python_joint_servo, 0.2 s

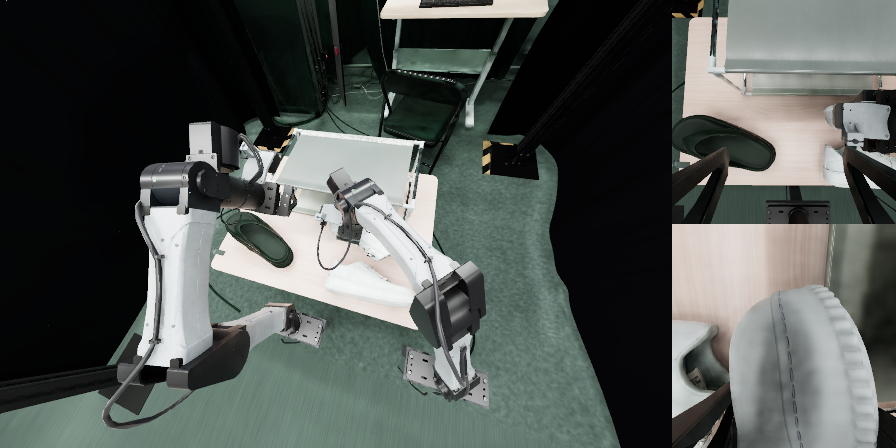R joints 46 122 113 -69 -4 -45, 314 109 127, 9 20 -98, 100 1 10, 66. L joints 14 77 99 -84 6 11, 274 276 316, 49 0 -87, 2 -100 1, 97. Camera 59 3 717, 40 23 -89, 27 -95 -13
right.servo_j([0.800, 2.128, 1.968, -1.201, -0.069, -0.788])
right.gripper.move(0.066)
left.servo_j([0.236, 1.339, 1.734, -1.465, 0.111, 0.184])
left.gripper.move(0.097)

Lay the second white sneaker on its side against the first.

right.servo_j([0.800, 2.135, 1.960, -1.227, -0.004, -0.800])
right.gripper.move(0.026)
left.gripper.move(0.098)
